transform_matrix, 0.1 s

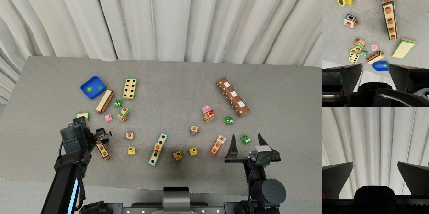R 245 -252 285, 100 0 -3, 0 100 1, 84. L 293 307 186, 60 5 -80, -27 95 -15, 53. Camera 55 30 936, 43 1 -90, -1 -100 -2
right matrix: -0.034 -0.004 0.999 0.245 0.013 1.000 0.005 -0.252 -0.999 0.014 -0.034 0.285; gripper: 0.084
left matrix: -0.751 -0.270 0.603 0.293 -0.304 0.951 0.047 0.307 -0.586 -0.148 -0.797 0.186; gripper: 0.053

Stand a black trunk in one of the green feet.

left matrix: -0.825 -0.345 0.447 0.299 -0.373 0.928 0.028 0.317 -0.425 -0.143 -0.894 0.168
